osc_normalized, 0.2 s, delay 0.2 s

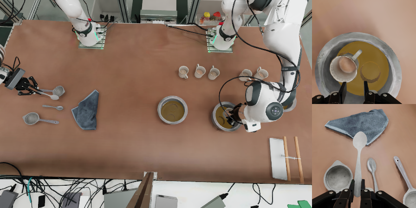R 512 -716 132, 18 53 -83, 96 -28 3, 15. L 628 462 126, -20 -2 -98, 85 -49 -17, 35. Camera 881 24 1037, -32 -1 -95, -3 100 0

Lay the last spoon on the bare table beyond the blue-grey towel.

[0.030, -0.345, -0.070, 0.027, -0.004, -0.009, 0.99, -0.001, 0.003, 0.002, 0.002, -0.003, -0.001, 0.22]
